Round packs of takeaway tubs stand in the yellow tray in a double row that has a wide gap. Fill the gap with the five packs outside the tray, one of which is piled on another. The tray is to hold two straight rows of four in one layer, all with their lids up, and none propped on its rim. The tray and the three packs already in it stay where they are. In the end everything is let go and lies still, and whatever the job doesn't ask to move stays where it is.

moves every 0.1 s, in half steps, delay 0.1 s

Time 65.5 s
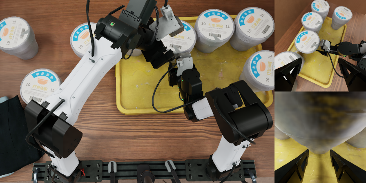C572 R536712351485540590599500517054 L521662338560576523542494409094

R489498539
R489498536
R490498532
R490500532
R491500533
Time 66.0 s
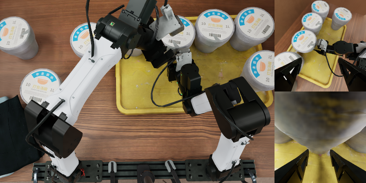C572 R536712355485540590599501517054 L521661338561576523542494409094

R490500529
R492500523
R492500517
R492500517
R492500517
R492500517
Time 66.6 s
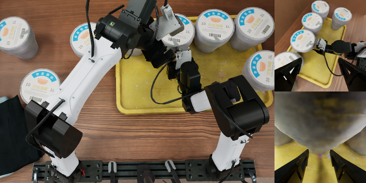C572 R535712357484540591599501517054 L521661338561576523542494409094

R493500513
R496500507
R497500503
hold
hold
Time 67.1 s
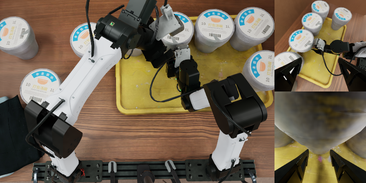C572 R535712359484539591599500517054 L521661338561576523542494409094

hold
R502494480500500500539 L480502495
R505490462500500500539 L460502490500498503500
R506478443500500500517 L436504481500496506500
R507464433 L422508469499498507500
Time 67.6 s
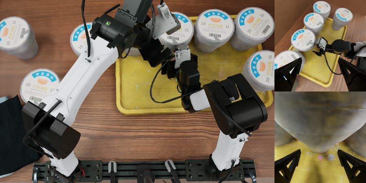C572 R535713357484540590598500517092 L517660339561576525544494410094

R494454424501494501500 L417516467498498509500
R479462413499486501500 L415522465495500509500
R468478411493480499500 L416528464495500509500
R462488414490478499500 L419530464495502509500
R450490421490472499500 L421530462495502509500
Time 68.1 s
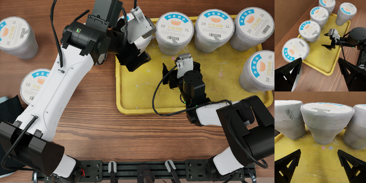C572 R533705344478541589597500524093 L500659335557577528549496413094

R444492424493470499500 L422528461496502507500
R435486435494468497500 L422528461496502507500
R430484443494468497500 L423526459495502506500
R427478452496468499500 L423526459495502506500
R425470463500468500500 L425526461495502506500
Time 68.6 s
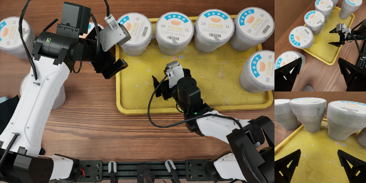C572 R521703333462547580591501542093 L482660330553579531552498415094

R420456475504468501500 L425524461496502507500
R418454479504470501500 L426522459496502507500
R418452479504470501500 L426522459497502506500
R418452479504472501500 L428522461497502506500
R420452478504472501500 L429522459497502506500
